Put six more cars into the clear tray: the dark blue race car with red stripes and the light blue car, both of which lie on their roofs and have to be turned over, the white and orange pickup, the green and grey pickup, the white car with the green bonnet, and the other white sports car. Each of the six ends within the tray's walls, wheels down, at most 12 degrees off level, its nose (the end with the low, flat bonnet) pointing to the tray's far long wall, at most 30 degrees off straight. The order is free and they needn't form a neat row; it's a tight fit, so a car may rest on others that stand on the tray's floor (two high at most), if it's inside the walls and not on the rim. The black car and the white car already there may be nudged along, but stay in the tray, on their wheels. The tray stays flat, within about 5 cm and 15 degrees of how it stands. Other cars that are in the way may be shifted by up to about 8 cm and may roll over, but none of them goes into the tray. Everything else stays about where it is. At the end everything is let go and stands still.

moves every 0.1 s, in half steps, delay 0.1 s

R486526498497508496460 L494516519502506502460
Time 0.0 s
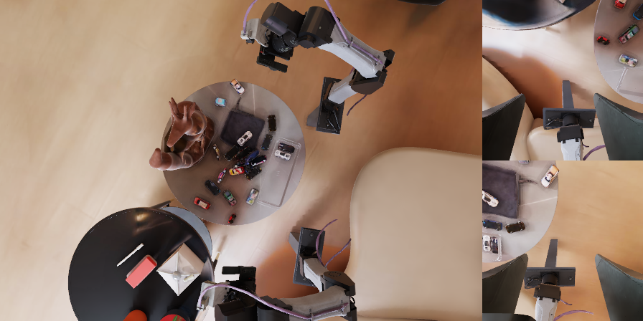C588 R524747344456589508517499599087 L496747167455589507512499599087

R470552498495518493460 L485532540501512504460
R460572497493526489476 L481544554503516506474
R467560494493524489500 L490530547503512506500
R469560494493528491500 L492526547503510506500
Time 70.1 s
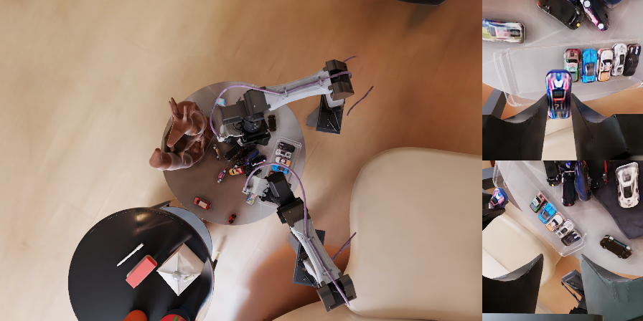C588 R516786281502588453465545583046 L530800238473593525534485593027

R463522520524486521500 L495520493486494502490
R467522518522488521500 L495522491486496500490
R473524519520490515500 L497522492488496500490
R482520518517492510500 L497514492490498501490
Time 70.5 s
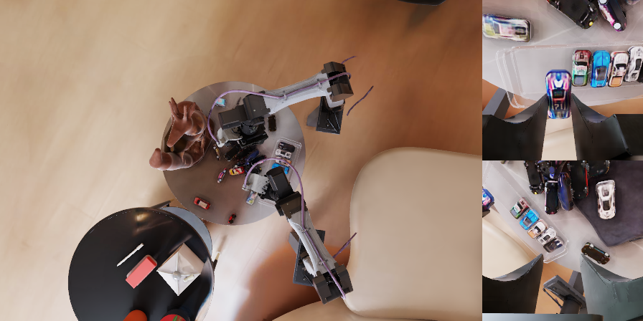C588 R512788282496591460456535583046 L530804238473594519533490594027

R490518515514496504500 L499512494494498501490
R495516511510498501500 L499512496
R495514509508500499500 L499516496
R497514508508500499500 L499520494
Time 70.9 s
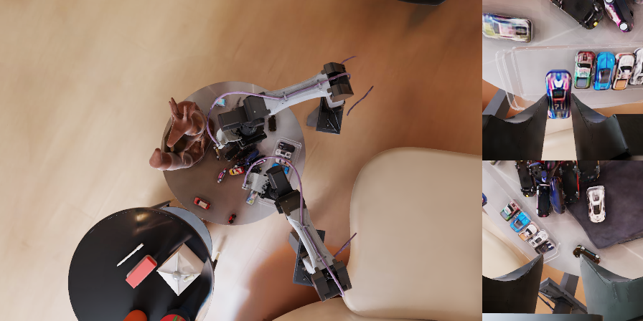C588 R511789283493593463452529583046 L530805238473595518532492594027

R497514508506502499500 L502522488
R499510506 L504520484494498499490
R499506506 L504520480492498499490
R499504504 L504518480492498499490
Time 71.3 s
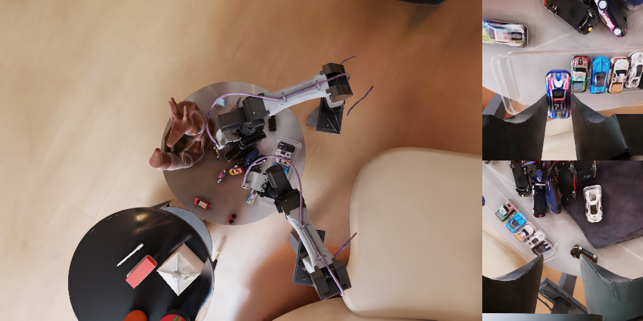C588 R510790284493594465452527583046 L529806239472594519532491594027

L504518480492498499490
L504518480492498499490
L504514484494500499490
L503508490
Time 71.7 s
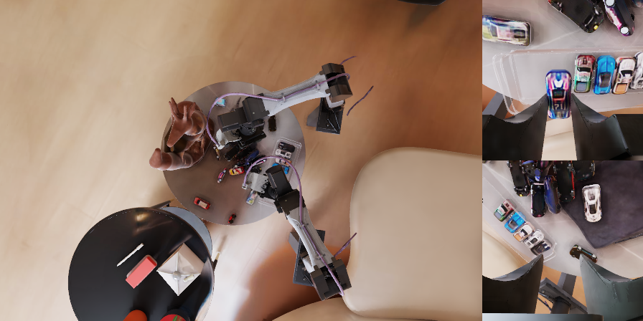C588 R510791284494594466452527584046 L530807238472595517532492595027

L501504494
hold
hold
hold
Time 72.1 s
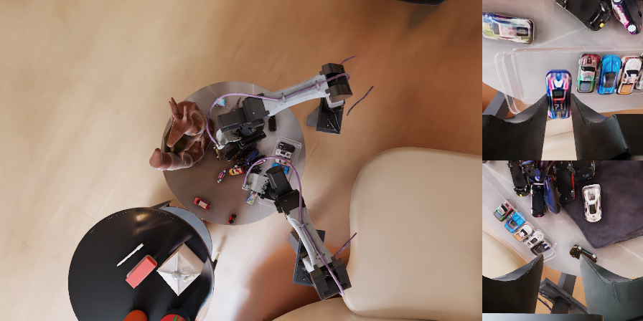C588 R510791284494594466452527584046 L530808237472595516531494595027

hold
R484510502511492509500 L500518502496500498490
R465520506520482521500 L499538506491502495490
R454536510529476526500 L499554504487502492490
R454544512533472528500 L502556502487502492490
R464558516531474524500 L499540504493500495490
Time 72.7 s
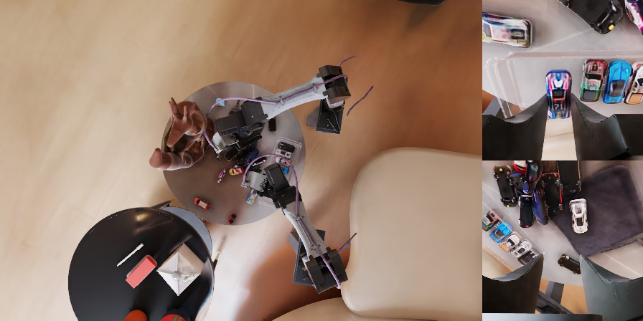C588 R503795284484595474443513581046 L530816237475596509531499595027

R474564517530478520500 L502530502495500495490
R488558515521484511500 L507518509499502494490
R498548512513490506500 L512512516505502491490
R501526506508494503500 L511506522509502491490
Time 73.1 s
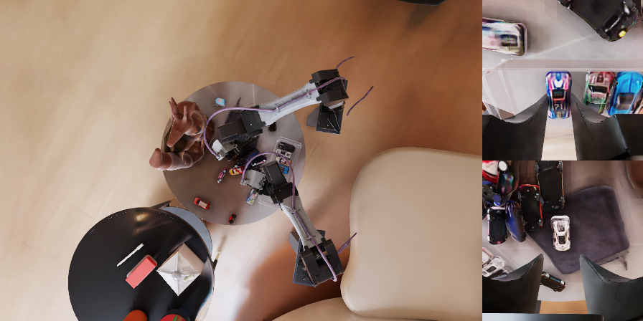C588 R500804286478596481437501577046 L530820237476597507531501595027

R502510502506494501500 L515502522509502489490
R500500500504496501500 L514504518507502491490
L510502519507500493490
L508502515507500493514
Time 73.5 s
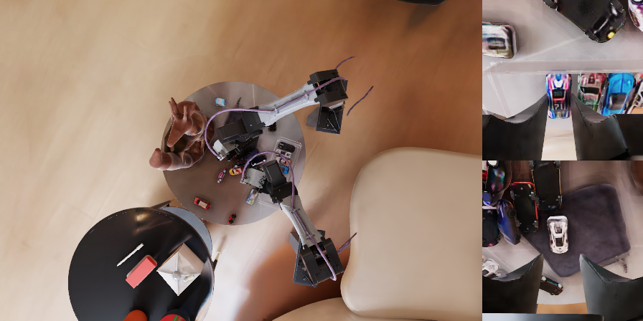C588 R500807287478596482436499577046 L530820240478597511532496595027

L509502511505500493506
R499498496 L509502509505500495505
R499498496 L507502507503500494500
R498496498 L507502505
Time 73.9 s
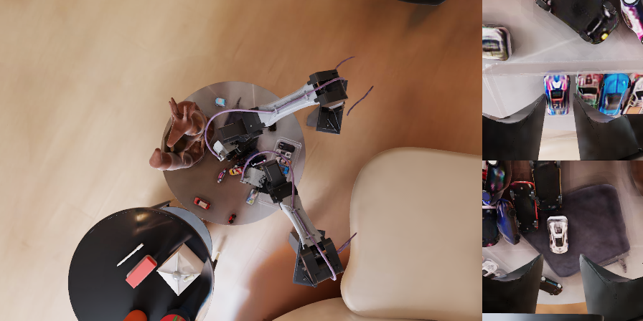C588 R500807286478596483435499576046 L530820241478597513532495595033

R498494500 L507502505
R496494499 L505500505
R496494498 L503500504
R494494497 L501498504
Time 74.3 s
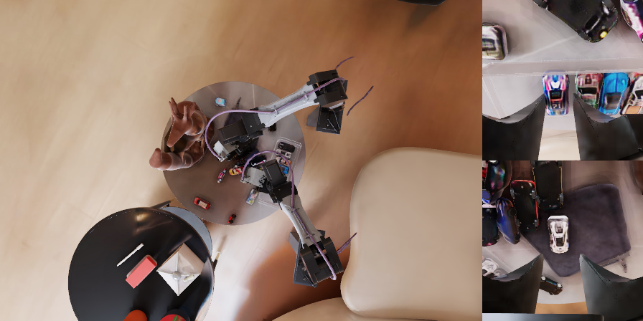C588 R500807286479596483435499576046 L531820241480597513532494594033

R494494497 L502486502502498500500
R494494497 L500472500504500502500
R494494497 L498458500508500503500
R496496498 L495442505513500506500
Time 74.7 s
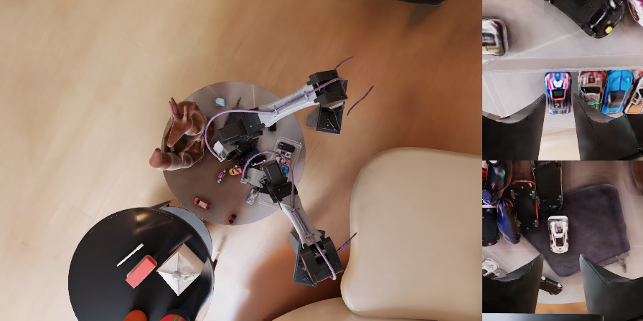C588 R500807286478596483435498576046 L532820240482598511532495595033

L493424509521500511500
L493416509523500513500
L486408500519500510500
L479404491513502506500
